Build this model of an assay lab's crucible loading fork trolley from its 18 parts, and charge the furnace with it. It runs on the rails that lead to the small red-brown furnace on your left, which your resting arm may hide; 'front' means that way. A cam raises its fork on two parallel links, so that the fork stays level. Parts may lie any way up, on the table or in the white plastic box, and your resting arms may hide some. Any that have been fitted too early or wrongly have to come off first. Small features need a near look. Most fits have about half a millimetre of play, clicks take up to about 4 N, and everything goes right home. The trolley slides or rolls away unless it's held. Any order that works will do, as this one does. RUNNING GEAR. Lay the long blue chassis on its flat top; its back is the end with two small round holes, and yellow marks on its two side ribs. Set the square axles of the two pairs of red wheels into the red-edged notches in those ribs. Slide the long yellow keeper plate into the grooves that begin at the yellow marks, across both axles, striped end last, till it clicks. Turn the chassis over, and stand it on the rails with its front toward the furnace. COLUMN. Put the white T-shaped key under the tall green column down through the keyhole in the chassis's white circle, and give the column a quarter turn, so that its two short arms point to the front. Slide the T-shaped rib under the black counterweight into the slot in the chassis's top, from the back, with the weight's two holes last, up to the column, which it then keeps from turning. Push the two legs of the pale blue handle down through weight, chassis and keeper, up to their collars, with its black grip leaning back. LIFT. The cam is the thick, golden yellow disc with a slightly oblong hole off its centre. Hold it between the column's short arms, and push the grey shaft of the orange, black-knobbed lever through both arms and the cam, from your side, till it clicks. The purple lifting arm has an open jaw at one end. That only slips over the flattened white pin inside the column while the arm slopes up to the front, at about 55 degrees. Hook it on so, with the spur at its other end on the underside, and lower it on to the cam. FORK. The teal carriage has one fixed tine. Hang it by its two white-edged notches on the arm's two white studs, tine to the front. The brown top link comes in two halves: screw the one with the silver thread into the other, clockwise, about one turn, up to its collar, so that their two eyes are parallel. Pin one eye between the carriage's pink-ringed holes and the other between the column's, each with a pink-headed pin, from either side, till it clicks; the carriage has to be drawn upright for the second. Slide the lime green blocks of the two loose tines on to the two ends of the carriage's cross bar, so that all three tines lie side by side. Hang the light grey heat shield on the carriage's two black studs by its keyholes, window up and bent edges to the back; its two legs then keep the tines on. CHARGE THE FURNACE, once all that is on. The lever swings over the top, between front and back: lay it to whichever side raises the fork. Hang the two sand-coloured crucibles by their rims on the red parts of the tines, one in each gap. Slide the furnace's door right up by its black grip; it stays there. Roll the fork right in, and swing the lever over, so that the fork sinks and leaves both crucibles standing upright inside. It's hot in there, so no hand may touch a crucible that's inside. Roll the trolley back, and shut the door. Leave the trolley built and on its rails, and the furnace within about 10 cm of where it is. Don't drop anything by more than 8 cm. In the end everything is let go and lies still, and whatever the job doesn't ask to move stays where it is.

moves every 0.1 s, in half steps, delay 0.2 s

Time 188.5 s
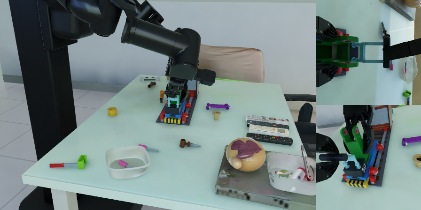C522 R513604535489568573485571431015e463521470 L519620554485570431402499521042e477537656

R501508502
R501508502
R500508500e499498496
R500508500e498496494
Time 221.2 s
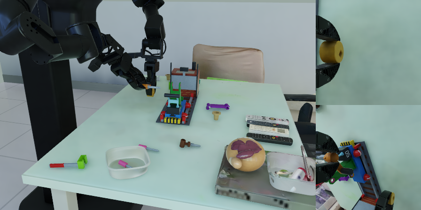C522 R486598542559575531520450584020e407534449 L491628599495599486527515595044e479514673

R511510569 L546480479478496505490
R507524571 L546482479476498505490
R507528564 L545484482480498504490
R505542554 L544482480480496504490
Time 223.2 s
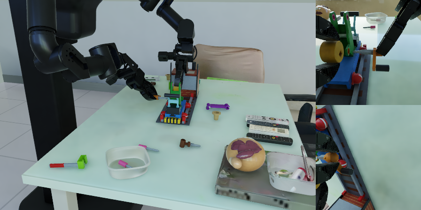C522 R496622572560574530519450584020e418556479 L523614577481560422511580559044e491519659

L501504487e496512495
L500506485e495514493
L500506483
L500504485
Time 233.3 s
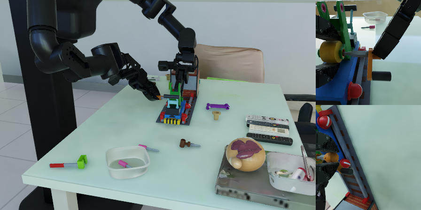C522 R500621570560574530519450585020e419555478 L521621562479559422513581558044e493527648

R512500497
R514500497
R511498496
R511498496
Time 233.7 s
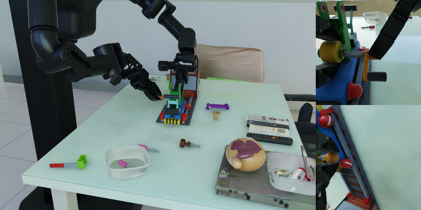C522 R502622569560574530519450585020e420555478 L521621562479559422513581558044e493527648

R514500497
R514500497
R512498497
R514498497
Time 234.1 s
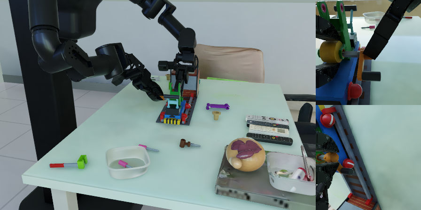C522 R504622569560574530519450585020e421554478 L521621562479559422513581558044e493527648

R512498497
R509498496
R508500499
R510500498
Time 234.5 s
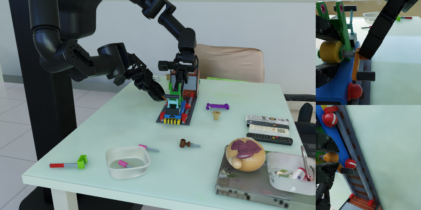C522 R506621568560574530520450585020e422554478 L521621562479559422513581558044e493527648

R508498499
R506498500
R506498500
R504498500
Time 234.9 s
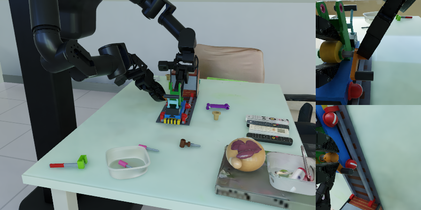C522 R507622568560574530520451585020e423554478 L521621562479559422513581558044e493527648

R504498499
R504498499
R504498499
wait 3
L500500500499500498514
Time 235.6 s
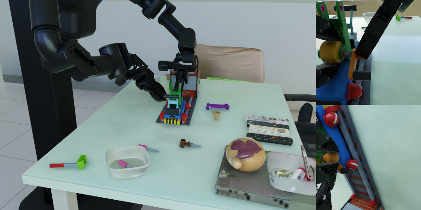C522 R507622568560574530520450585020e423554478 L521621562479559422513581558044e493527648

L500500500499500498508
L500502500500500500505
L503504503
L503502503
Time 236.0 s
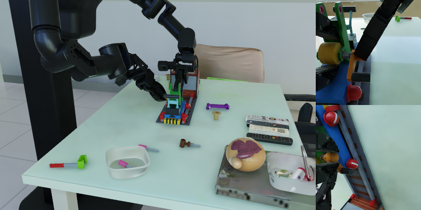C522 R507621568560574530519450585020e423554478 L520621562479559422513581557052e493527648

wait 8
R500500500
R503500501500502500490
R506500500
R511500500
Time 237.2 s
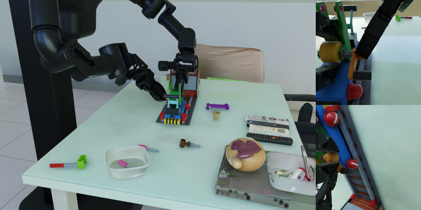C522 R507621568560574529520450585020e423554478 L521621562479559422513581557052e493527648

R513500499
R514498498
R514498498
R514498498
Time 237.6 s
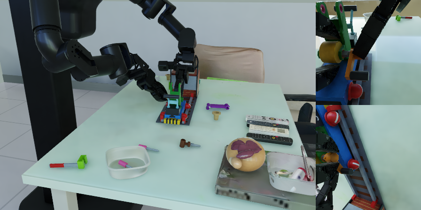C522 R509621567560574529520450584020e424554479 L521621562479559422513581557052e493527648

R510498498
R506500500
hold
hold
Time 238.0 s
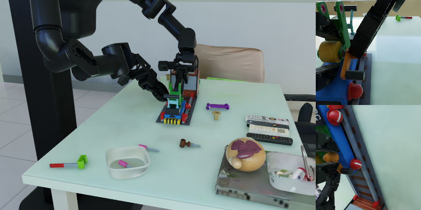C522 R510621567560574529520450584020e425554479 L521621562479559422513581557052e493527648

L500500500500500500460
L500500500500500500460
L499500498500500500460
L499500498500500500460
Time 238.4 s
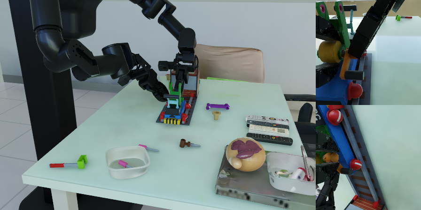C522 R511621567560574529520450584020e425554479 L521621562479559422513581558044e493527648

L499500498500500500460
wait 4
R504498499 L497500499
R507498497 L494500500
R511496496 L492500501501502502490
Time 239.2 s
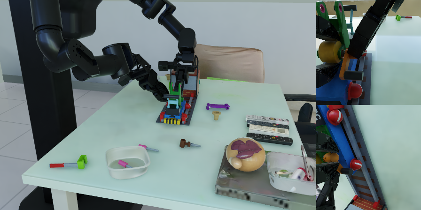C522 R511622567560574529520450584020e425554479 L521621562479559422513581558044e493527648

R515496494499502498490 L489502500
R517496493 L487502501
R518494491499504496490 L485502500
R518494491 L487502499
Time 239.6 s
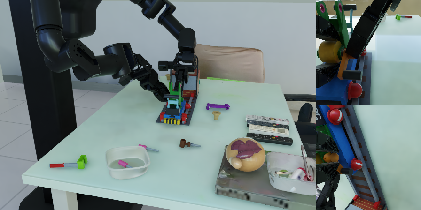C522 R511622567560574529520450584020e426554479 L521622562479560423514580558044e493527648

R517494489 L487502499
R500500500500500500490 L500500500500500500490
hold
hold
hold
R500500500 L501500502
R498500501
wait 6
R504498499 L498500501
R507498497 L494502500
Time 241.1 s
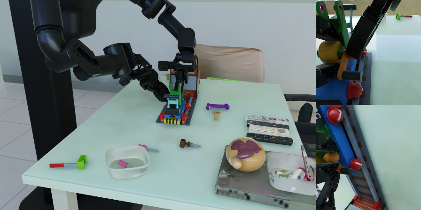C522 R512622567560574529520451584020e426554479 L521622562479560423514580558044e493527648

R509498494 L492502501501502502490
R512496493499502498490 L489502500
R516496491 L486502497
R518496491 L484502498500502504490
R521494487499504496490 L481502497498504505490
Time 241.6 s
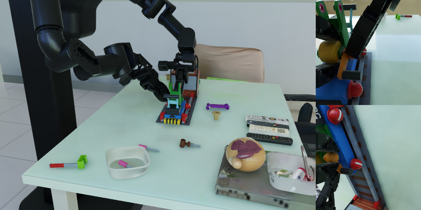C522 R512622567560575529520450584020e426554479 L521622563479560423514580558044e493527648

R523494487 L478502494498504505490
R522494485 L478502494
R522494485 L478502494
R522494485 L478502494
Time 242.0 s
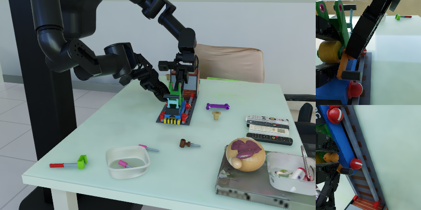C522 R512622568560575529521451584020e426554480 L521622563479559422514580558044e493527648

R522494485 L478502494
R522494485 L478502494
R517494489 L480504497
R517494489 L480504497
R517494489 L480504497
